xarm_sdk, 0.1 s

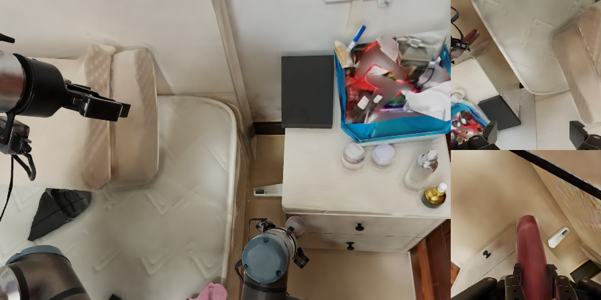R 396 8 463, 34 8 -94, 24 96 17, 35. L 376 304 910, 49 -2 -87, 1 100 -2, 87. Camera 218 -119 1356, 32 38 -87, 50 -85 -19
right.set_servo_cartesian([396.5, 7.6, 462.6, 169.9, 17.6, 163.0])
right.set_gripper_position(335)
left.set_servo_cartesian([376.4, 304.3, 910.1, -178.7, 29.5, -179.7])
left.set_gripper_position(847)

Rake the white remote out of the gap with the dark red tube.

right.set_servo_cartesian([373.9, 14.8, 356.9, 175.6, 18.7, 183.8])
right.set_gripper_position(1)
